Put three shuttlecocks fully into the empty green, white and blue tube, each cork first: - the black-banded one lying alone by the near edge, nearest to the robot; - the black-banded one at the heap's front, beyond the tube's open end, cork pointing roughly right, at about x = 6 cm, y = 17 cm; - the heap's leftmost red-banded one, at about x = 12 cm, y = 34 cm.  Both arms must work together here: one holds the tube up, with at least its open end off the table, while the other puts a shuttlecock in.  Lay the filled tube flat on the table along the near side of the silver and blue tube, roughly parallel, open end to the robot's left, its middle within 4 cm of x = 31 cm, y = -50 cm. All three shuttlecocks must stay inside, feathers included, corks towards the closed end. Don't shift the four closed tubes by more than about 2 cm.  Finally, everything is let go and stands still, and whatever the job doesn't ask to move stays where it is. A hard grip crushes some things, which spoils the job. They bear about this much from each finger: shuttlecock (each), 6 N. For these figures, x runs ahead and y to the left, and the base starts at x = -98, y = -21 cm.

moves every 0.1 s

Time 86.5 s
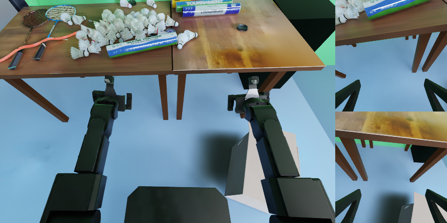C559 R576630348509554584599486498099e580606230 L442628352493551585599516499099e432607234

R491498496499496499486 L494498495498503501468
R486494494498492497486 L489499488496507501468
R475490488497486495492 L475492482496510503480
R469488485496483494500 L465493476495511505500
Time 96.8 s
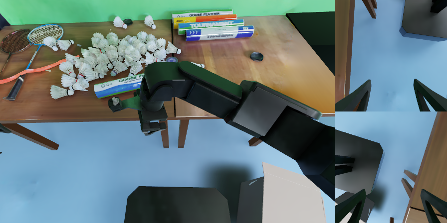C559 R479604305467594491472500596084e569573294 L370608291534594504513500401065e365523230

B521502500
B521502500
B521502500
B521502500
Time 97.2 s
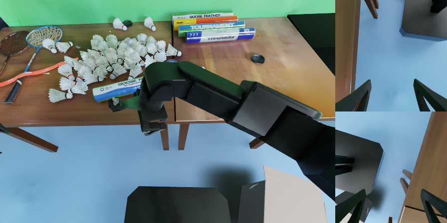C559 R477608305467594491472500596084e567578294 L368613292534594504512500401065e363528231

B521502500
B520502500
B520502500
B520502500
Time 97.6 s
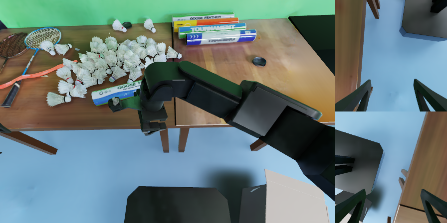C558 R477606308467594491473500596084e567575297 L368610295534594504512500401065e362525235

B520502500
B521502500
B521502500
B521502500
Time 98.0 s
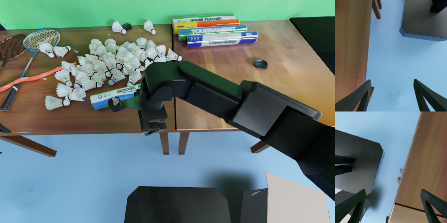C559 R474603305467594491473500596084e564573293 L365607291534594504512500401065e359522231

B521502500
B521502500
B520502500
B520502500
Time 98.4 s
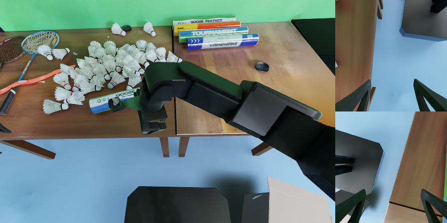C559 R479604304467594491472500596084e570574294 L371608290534594504513500401065e366523230

B520502500
B520502500
B521502500
B521502500
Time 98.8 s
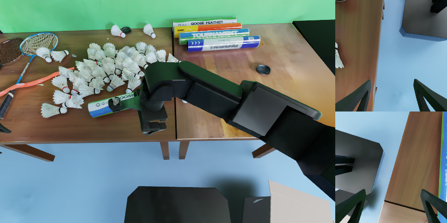C559 R479604306467594491473500596084e569574295 L370609293534594504512500401065e364524233

B521502500
B521502500
B521502500
B521502500
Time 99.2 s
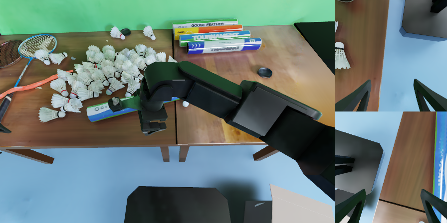C558 R478605306467594491472500596084e569574296 L369609293534594504513500401065e364524232

B520502500
B520502500
B520502500
B520502500
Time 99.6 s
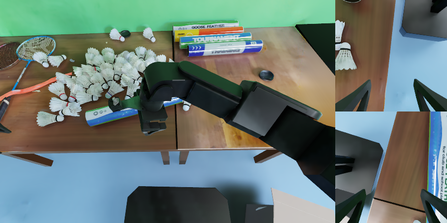C559 R478606303467594491472500596084e568575292 L369610290534594504513500401065e364525229

B521502500
B521502500
B521502500
B521502500
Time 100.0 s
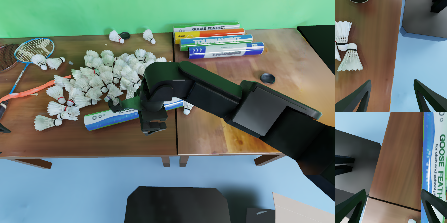C558 R480605305467594490471500596084e570575295 L371610290534594504513500401065e366525230

B521502500
B520502500
B520502500
B520502500
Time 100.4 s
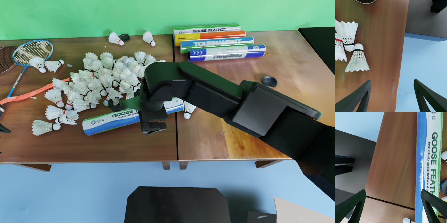C558 R478601306467594491473500596084e569570294 L369605293534594504512500401065e363520232

B520502500
B521502500
B521502500
B521502500
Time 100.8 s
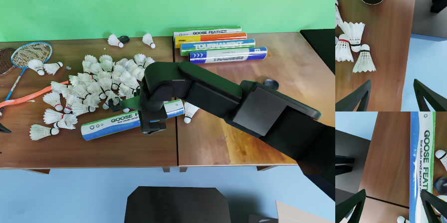C559 R477608302467594491473500596084e567577290 L368612289534594504512500401065e362527229

B521502500
B521502500
B520502500
B520502500
